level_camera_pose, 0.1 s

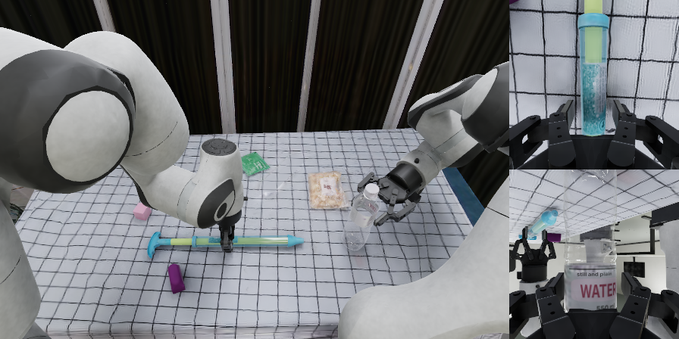R 273 623 485, -79 25 -56, 58 0 -82, 63. L -73 733 478, 0 100 0, 0 0 100, 45. Camera 759, 0 70 71, 100 1 0
R568656371421525444558500418063 L482683370500600500500500600045

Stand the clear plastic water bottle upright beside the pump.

R568656372421526444558500418085 L481679370499600500500500600060
